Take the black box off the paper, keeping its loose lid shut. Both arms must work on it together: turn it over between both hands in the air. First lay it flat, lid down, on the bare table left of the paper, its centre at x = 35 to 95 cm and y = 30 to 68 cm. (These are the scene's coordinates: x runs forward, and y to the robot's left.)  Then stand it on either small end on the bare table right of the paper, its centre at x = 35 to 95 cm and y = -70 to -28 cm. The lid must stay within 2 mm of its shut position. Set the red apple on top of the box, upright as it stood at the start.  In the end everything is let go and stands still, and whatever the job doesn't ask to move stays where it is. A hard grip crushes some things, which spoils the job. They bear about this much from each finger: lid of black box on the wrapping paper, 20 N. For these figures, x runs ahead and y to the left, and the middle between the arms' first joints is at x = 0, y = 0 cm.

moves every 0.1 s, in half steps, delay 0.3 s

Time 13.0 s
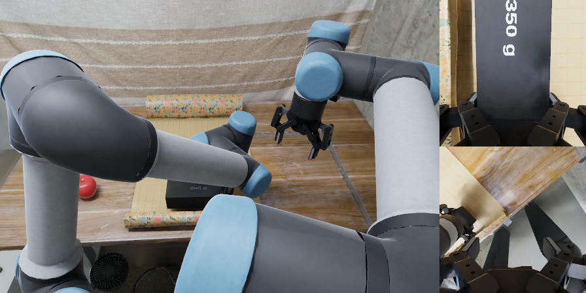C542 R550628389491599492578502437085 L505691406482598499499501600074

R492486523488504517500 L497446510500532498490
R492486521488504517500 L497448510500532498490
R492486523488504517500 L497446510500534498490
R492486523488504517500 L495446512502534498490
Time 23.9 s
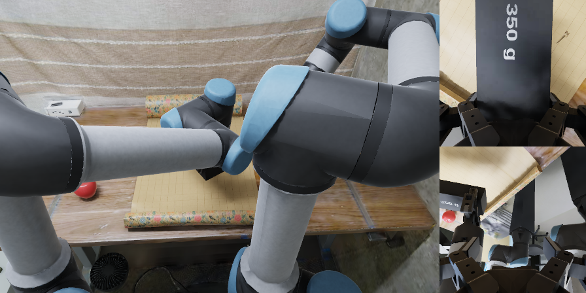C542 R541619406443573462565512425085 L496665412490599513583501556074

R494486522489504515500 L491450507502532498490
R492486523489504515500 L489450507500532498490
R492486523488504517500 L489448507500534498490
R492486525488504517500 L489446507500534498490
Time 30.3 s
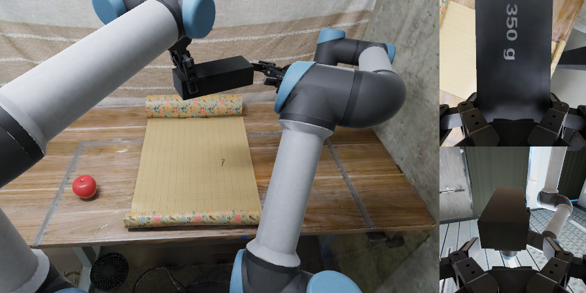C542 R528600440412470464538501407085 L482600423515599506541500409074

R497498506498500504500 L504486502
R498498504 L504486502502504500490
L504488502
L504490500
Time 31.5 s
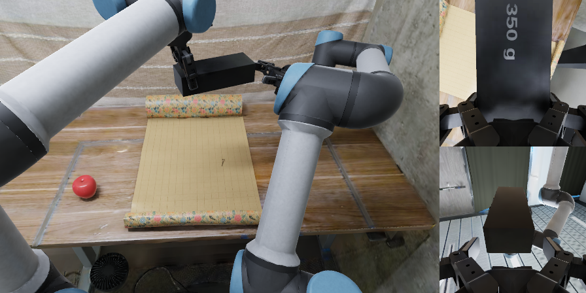C542 R527600442413467465537500407085 L483598424515599507538500407074

hold
R498500500
R496498500
R492496499
R488494499
R480490496500500502500
R476486494
R471482491
R467478489
R465474487
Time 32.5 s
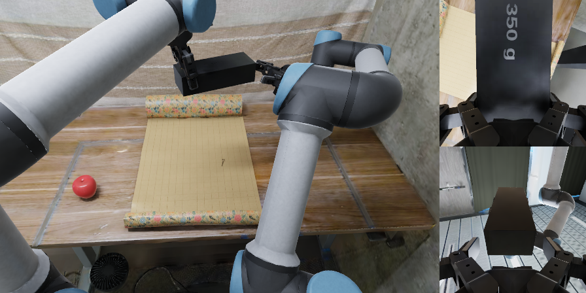C542 R526600442413466465538500407085 L483597424516599507538500407074

R463470485
R461468482
R461468482
R463468483
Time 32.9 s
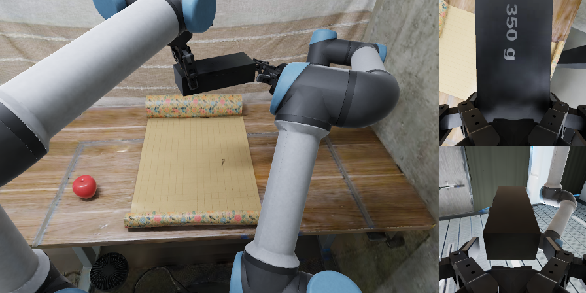C542 R523598441413466465538500407085 L483597424516599507538500407074

R465470483
R473476485
R477480488
R485486491
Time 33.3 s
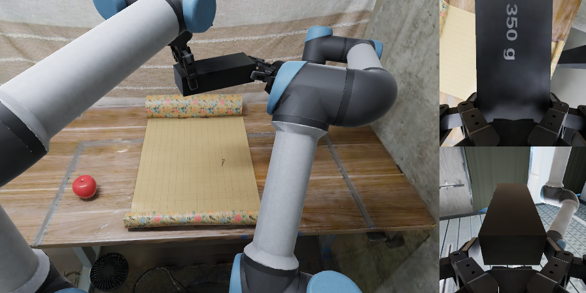C542 R518595439413466465538500407085 L483598424516599507538500407074

R491488493
R494490495
R496492496
R496494496500500500466
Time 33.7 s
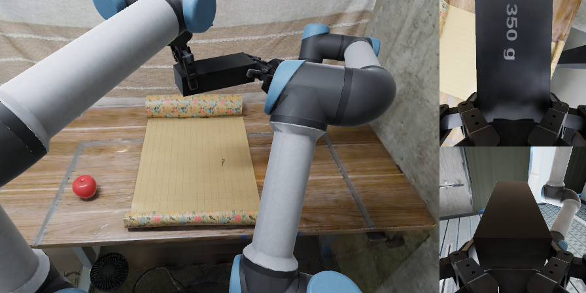C542 R516593438413466465538500407085 L483598424516599507538500407074

R496494496500500500466
R498494496500500500466
R498496498
R500498498500500500477
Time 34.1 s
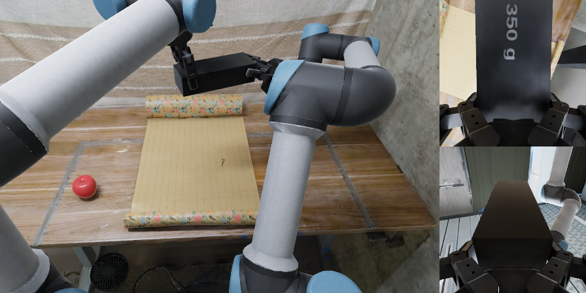C542 R515593438413466465538500407085 L483598424516599507538500407074

R500498498500500500477
R500498498500500500477
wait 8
R500498500500498500514
R500498500500498500511
R500498500500498500511
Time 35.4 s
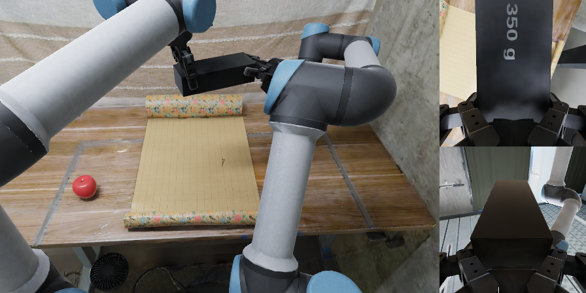C542 R515592437413466465538500407074 L483598424516599507538500407074

R500498500500500500511
R500500500500500500509
hold
hold
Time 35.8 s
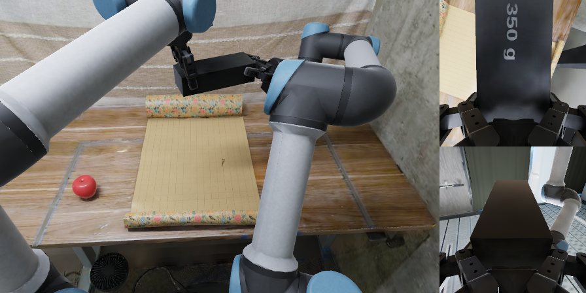C542 R515592437413466465538500407076 L483598424516599507538500407074

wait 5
R500498502
R500494502
R500494502
R500496502
hold
hold
R500498502500500500466
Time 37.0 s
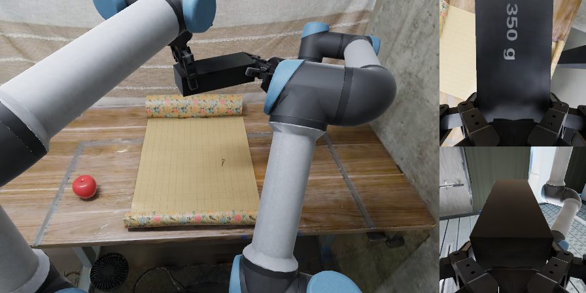C542 R515592438413466465538500407085 L483598424516599507538500407074

R500500500500500500466
R500500500500500500466
hold
R500502500500500500477
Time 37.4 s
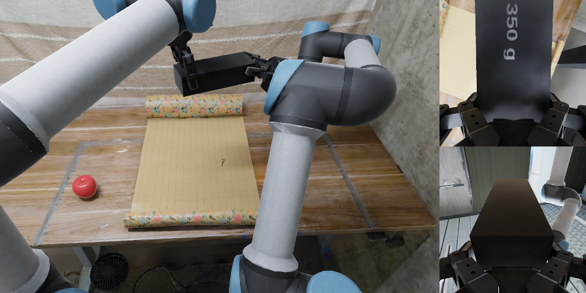C542 R515591438413466465538500407085 L483598424516599507538500407074

R500502500500500500477
R500502500500500500477
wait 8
R500500500502500502490 L500500500502502500490
R500500498506502503490 L500500500504504500490
R502500496510504505490 L500500502510506503490
R503500494515506507490 L498500504514508505490
R503500490521510510490 L497498506521512508490
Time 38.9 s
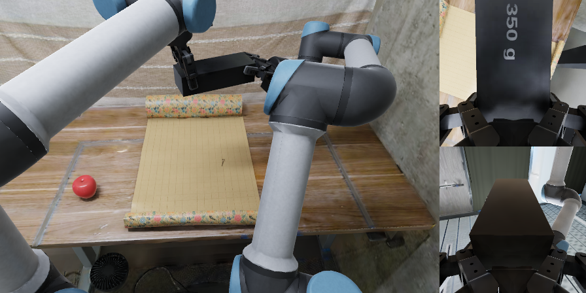C542 R515591438413466465538500407074 L483598424515599507538501407074

R505498488527512511490 L497498508525514510490
R505498484533516513490 L497496508533518513490
R506498482539518514490 L497494510537520515490
R506498478545522516490 L497492512543522516490
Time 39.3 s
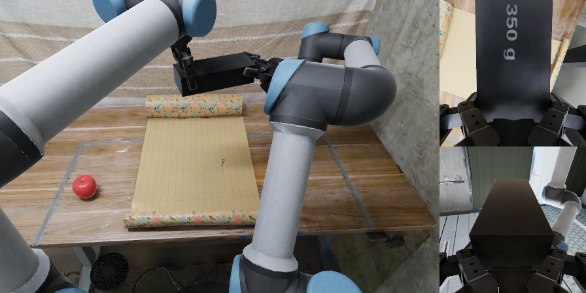C542 R515592437413465465535506407074 L482598425514598512535506407074

R506500476548524519490 L497492514548526519490
R506502476552526521490 L497490516552528521490
R504504474554528521490 L497490516554528521490
R504504476556528521490 L499488516554528521490
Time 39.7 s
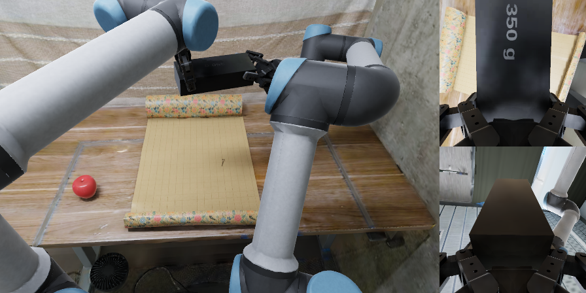C542 R516592436412465466527522406074 L482598426509596526527522406074

R502506476556528521490 L499486514556528523490
R502506476556528521490 L499484514556528523490
R500508478556528521490 L501484514556530523490
R500510478556528521490 L501484512556530523490
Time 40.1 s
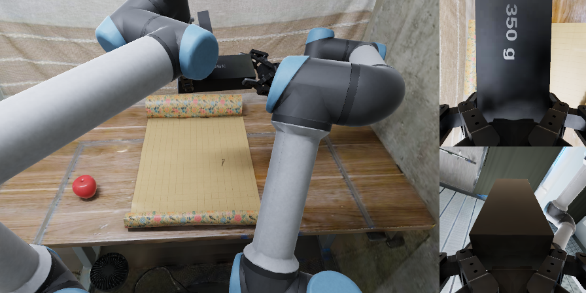C542 R516593433412465468516542410074 L482597429505590543516542411074

R498512480556528523490 L501484512554530523490
R498512480556528523490 L503482510554530523490
R498514482556528523490 L503482510554528523490
R496514482556528521490 L505482509556528523490
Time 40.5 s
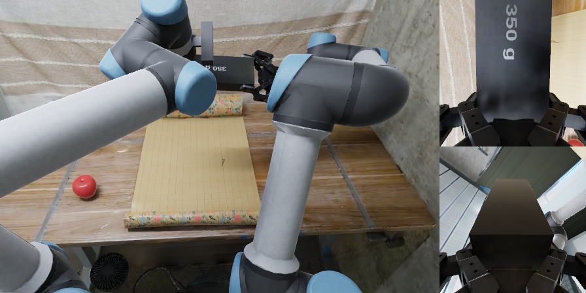C542 R517595430412464470499565424074 L481595431504576565499565424074

R496514484556528521490 L505482509556528521490
R493514485556530521490 L505482507556528521490
R493516485556530521490 L506480505556528521490
R491516487556530521490 L506480505556528523490
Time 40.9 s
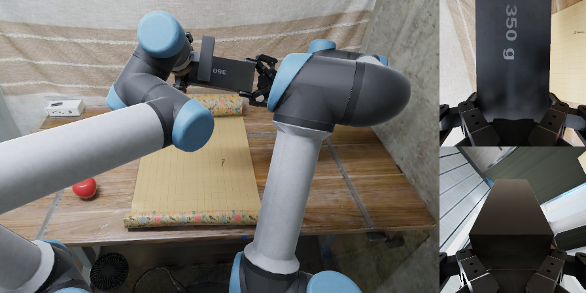C542 R516597428412462472484580442074 L482593433506560580484580442074

R491516489556528521490 L508480503556528523490
R491518491556528521490 L508480503556528523490
R489518493556528521490 L508482501556528523490
R488520495556528521490 L510482501554528523490
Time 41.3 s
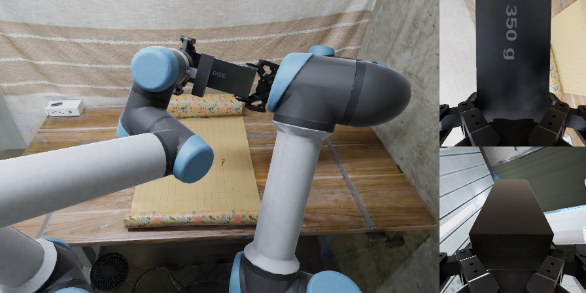C542 R516599427412460474470589464074 L482591434511540591470589465074

R488520497556528523490 L510484499554528523490
R488522501556528523490 L510484499554528523490
R486522501556528523490 L510486497556528523490
R486522503556528523490 L511486495556528523490
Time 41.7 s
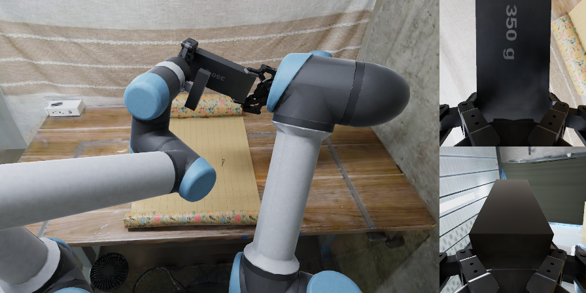C542 R515601426413459474461591487074 L483588434519522596461591487074

R486520505554528521490 L511486495554526523490
R490516503543522516490 L509492495543520518490
R489514505539520516490 L509492495539520518490
R489514505537518515490 L509494495537518515490
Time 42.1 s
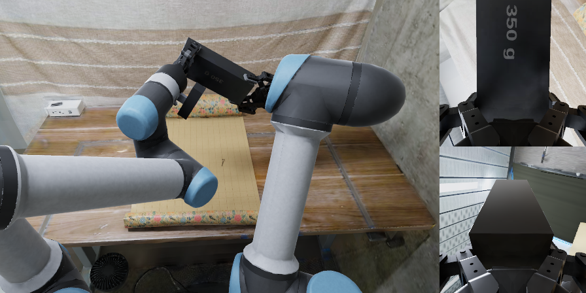C542 R514604426414456474452587513074 L484585434529502596452587513074

R489512507533516515490 L509496495535518515490
R491512507533516513490 L511496495535518515490
R491510507533516513490 L509494495533516515490
R491508507531516513490 L511494495531516513490
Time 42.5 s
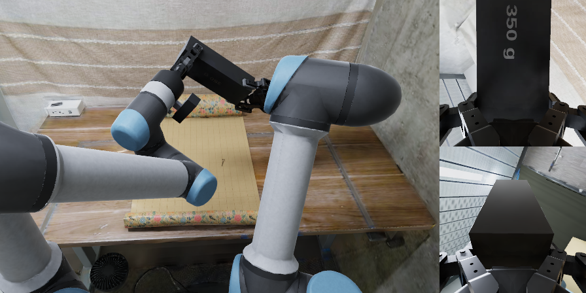C542 R512606426415455474448578536074 L485584433539485591448578535074

R493506507527514511490 L508494497527514513490
R493506507525514510490 L508496497525512512490
R493504507523512510490 L508496497523512510490
R493504507521510508490 L506498497521510510490
